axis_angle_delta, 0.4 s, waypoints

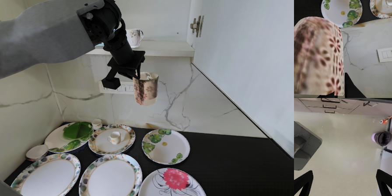R 347 -240 487, 27 -1 -96, 62 -77 18, 89. L 405 434 547, 55 12 -83, -27 96 -4, 9. Base. Head 45 28. Camera 94 77 715, 63 62 -46, 70 -71 0

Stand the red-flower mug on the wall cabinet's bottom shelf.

right position: 0.0 0.0 0.0; gripper: 8.9
left position: -0.6 0.7 15.0; rotation: -0.02 0.01 1.00 21.3; gripper: 0.0
head: -0.1 0.0
